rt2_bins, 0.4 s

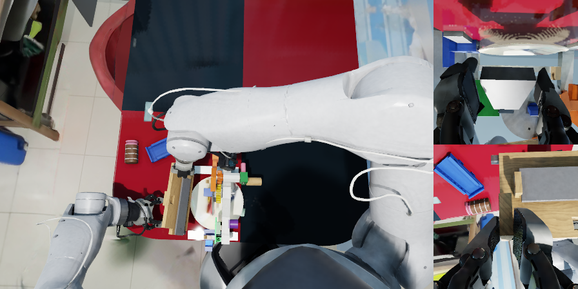R 393 -32 272, 0 20 -98, -70 70 15, 13. L 347 100 63, -50 -58 -65, 77 -63 -3, 54. Camera 253 -33 994, 17 -14 -97, -64 -77 0

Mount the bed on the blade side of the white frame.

0 116 137 97 105 127 136 255 128 128 128 128 128 128 226
